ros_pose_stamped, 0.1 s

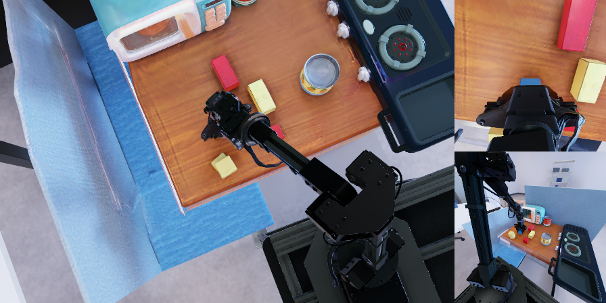R 291 140 35, -1 0 -100, 23 -97 0, 29. Camera 149 188 956, 11 -4 -99, -34 -94 0
pose: {position: {x: 0.2912, y: 0.1396, z: 0.0346}, orientation: {x: -0.993, y: -0.117, z: 0.007, w: 0.001}}
gripper: {position: 0.0288}

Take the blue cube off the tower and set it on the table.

pose: {position: {x: 0.2922, y: 0.1371, z: 0.0339}, orientation: {x: -0.993, y: -0.119, z: 0.002, w: -0.002}}
gripper: {position: 0.0171}
